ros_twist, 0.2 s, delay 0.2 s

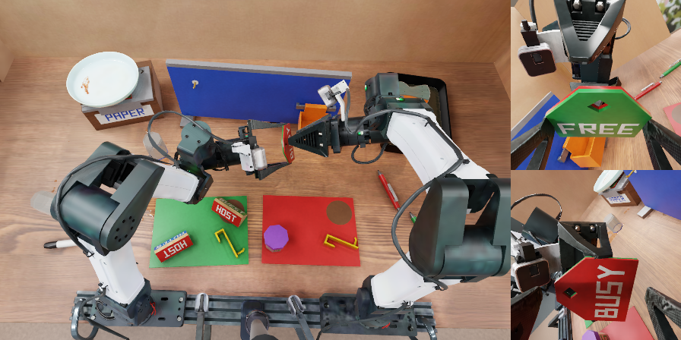R 327 -94 217, 8 94 -33, 65 -30 -70, 94. L 320 -57 193, 18 -98 4, -79 -17 -59, 81. Camera -47 1 799, 45 0 -89, 1 -100 1

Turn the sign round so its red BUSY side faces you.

right_twist: {linear: {x: -0.001, y: -0.001, z: -0.002}, angular: {x: 0.00, y: 0.00, z: 0.02}}
right_gripper: {position: 0.095}
left_twist: {linear: {x: 0.000, y: 0.000, z: 0.000}, angular: {x: 0.00, y: 0.00, z: 0.00}}
left_gripper: {position: 0.041}
